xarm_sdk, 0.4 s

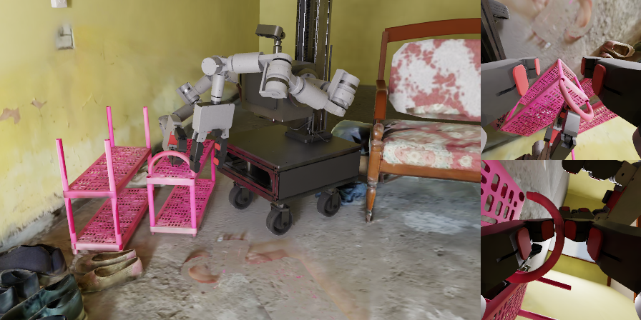R 461 -93 412, 25 96 -12, -20 17 96, 3. L 405 38 387, 10 -15 -98, 99 8 9, 106. Camera 1239 1547 1042, -52 -78 -34, -83 56 0
right.set_servo_cartesian([461.1, -92.8, 411.6, 97.1, 13.6, 166.9])
right.set_gripper_position(23)
left.set_servo_cartesian([404.8, 37.7, 387.4, 174.9, 8.9, 93.9])
left.set_gripper_position(850)

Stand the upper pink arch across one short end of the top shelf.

right.set_servo_cartesian([464.9, -96.0, 408.0, 97.5, 13.7, 166.8])
right.set_gripper_position(0)
left.set_servo_cartesian([404.7, 37.7, 387.2, 174.9, 8.9, 93.9])
